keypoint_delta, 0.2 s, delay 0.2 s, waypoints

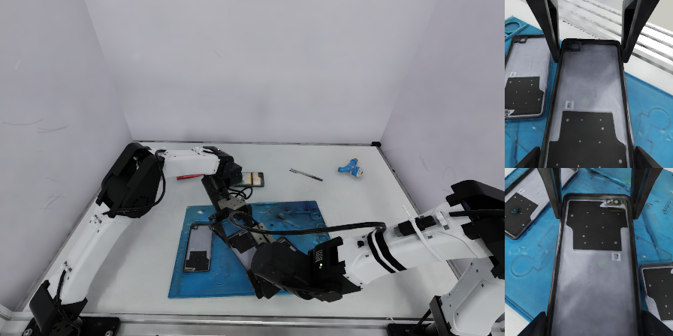R 30 594 312, -40 73 55, 81 0 59, 74. L -29 599 401, 46 58 -67, -82 -2 -58, 74. Camera 656, 1 65 76, 100 -1 0

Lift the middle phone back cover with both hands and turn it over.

R500482500504498508495495502 L497478500509502505499499501
